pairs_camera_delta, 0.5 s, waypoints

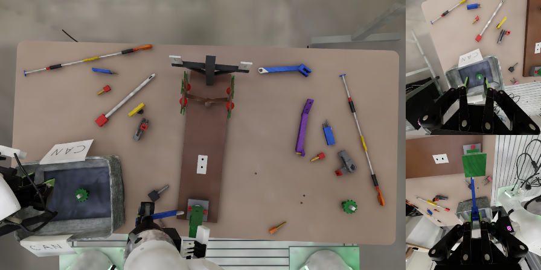R -139 199 620, -29 -1 96, -9 100 -2, 20. L -366 106 617, 7 -15 99, 97 26 -3, 42. Camera 852, -2 -2 -100

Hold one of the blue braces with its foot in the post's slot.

R: position x=+10 y=+5 z=-1 rotation rx=-0.1 ry=-0.6 rz=+0.6 grip=-20 | L: position x=+0 y=+0 z=+0 rotation rx=+0.0 ry=-0.1 rz=+0.1 grip=+1
